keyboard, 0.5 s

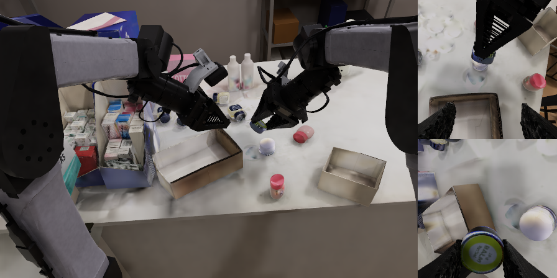R 82 449 510, -63 77 13, 77 64 -2, 38. L -15 396 476, 73 67 15, 36 -19 -91, 61. Camera 549, -6 69 72, 100 9 0

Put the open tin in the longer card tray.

R> d5 r9 s13 k2 e2 j7 x11 L> d22 f18 w6 i1 e7 l3 x1
